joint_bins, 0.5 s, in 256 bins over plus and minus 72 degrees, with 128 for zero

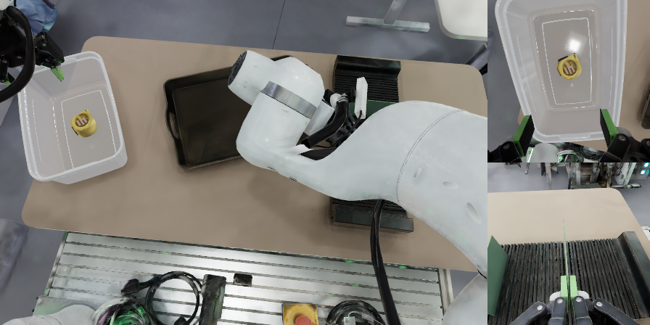R joints 39 26 0 -98 -37 81 142, 487 -230 119, -7 -83 -55, -100 6 4, 2. L joints -3 -10 9 -120 2 111 -20, 503 468 218, 0 0 -100, 45 -89 0, 83. Camera 149 2 762, 37 4 -93, 11 -99 0

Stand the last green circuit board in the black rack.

128 128 128 128 129 128 128 1 128 128 128 128 128 128 128 253
